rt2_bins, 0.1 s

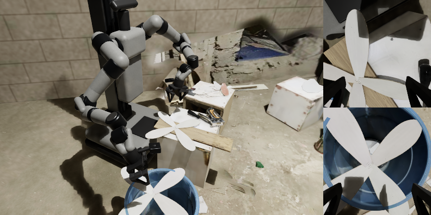R 436 -457 417, 45 13 -88, 59 -79 18, 89. L 313 59 442, -8 -19 -98, 45 87 -20, 77. Base. Camera 723 -850 1064, -40 72 -56, 87 49 0

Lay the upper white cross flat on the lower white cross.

0 127 126 128 128 133 123 3 130 129 129 135 124 129 35 128 128 128
